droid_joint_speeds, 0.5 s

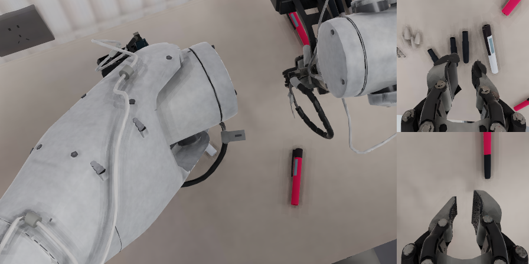R joints -1 -76 -28 -78 58 57 4, 471 -53 54, 34 -3 -94, -11 -99 -1, 20. L joints 17 -59 5 -80 -14 52 -44, 446 159 43, 14 2 -99, 10 -99 0, 16. Camera 235 197 745, 29 -11 -95, -35 -94 0

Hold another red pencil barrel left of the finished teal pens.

[0.09, -0.18, -0.18, -0.27, 1.05, -0.01, -0.96, 0.83, -0.04, -0.03, 0.09, 0.04, -0.12, -0.03, 0.09, 0.87]
